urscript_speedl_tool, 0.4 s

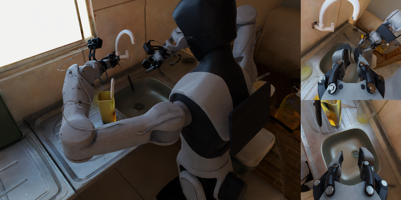R -24 655 1013, -75 64 -19, -34 -12 93, 38. L -165 553 947, 46 18 87, 84 -39 -37, 9. Camera 1000, 0 65 76, 100 0 0

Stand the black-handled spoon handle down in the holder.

speedl(in_tool([-0.178, 0.170, -0.055, 0.36, -0.39, -1.34]), a=5) # right
rq_move(173) # right
speedl(in_tool([0.046, 0.084, -0.156, 0.40, 0.13, 0.84]), a=5) # left
rq_move(255) # left
